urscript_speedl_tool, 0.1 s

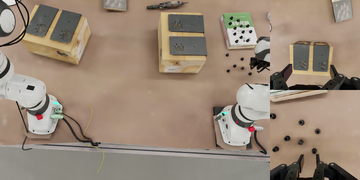R 708 1125 532, -1 100 -2, 100 0 -7, 32. L -394 721 863, -1 100 -6, 97 -1 -23, 88. Camera 1205, 1 94 33, 100 -1 0

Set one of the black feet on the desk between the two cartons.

speedl(in_tool([-0.011, 0.008, 0.029, 0.01, 0.00, -0.03]), a=5) # right
rq_move(160) # right
speedl(in_tool([0.000, 0.000, 0.000, 0.00, 0.00, 0.00]), a=5) # left
rq_move(0) # left
